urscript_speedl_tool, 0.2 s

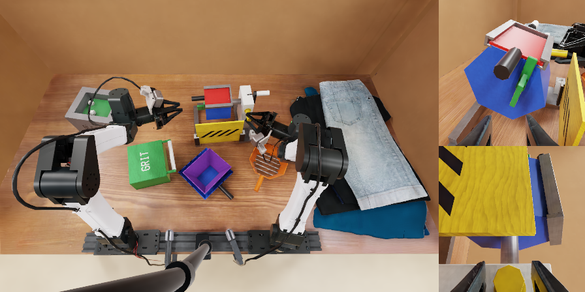R 112 665 463, -88 0 47, 0 -100 -1, 33. L -147 620 475, 91 14 39, 40 -2 -92, 25. Camera 805, 0 89 46, 100 0 0

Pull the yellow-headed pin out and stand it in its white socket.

speedl(in_tool([-0.002, 0.000, -0.001, 0.03, 0.04, 0.02]), a=5) # right
rq_move(163) # right
speedl(in_tool([0.000, 0.000, 0.000, 0.00, 0.00, 0.00]), a=5) # left
rq_move(185) # left
